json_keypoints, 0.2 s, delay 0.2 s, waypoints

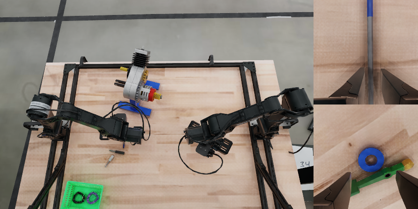R -46 -206 60, 0 0 -100, 52 85 0, 44. L 1 163 17, 25 -1 -97, -1 -100 1, 14. Camera -276 -16 1053, 38 2 -92, 0 -100 -3
{"right": {"points": [-46.0, -205.5, 179.8, -62.3, -233.3, 59.9, -29.0, -178.6, 59.8]}, "left": {"points": [-28.6, 164.4, 133.6, 0.8, 146.1, 17.4, 1.3, 180.6, 17.2]}}

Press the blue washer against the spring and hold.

{"right": {"points": [-45.7, -204.0, 180.2, -62.0, -232.6, 60.4, -29.1, -177.5, 60.0]}, "left": {"points": [-36.7, 170.2, 182.4, -45.6, 159.9, 60.5, -31.2, 207.9, 65.9]}}
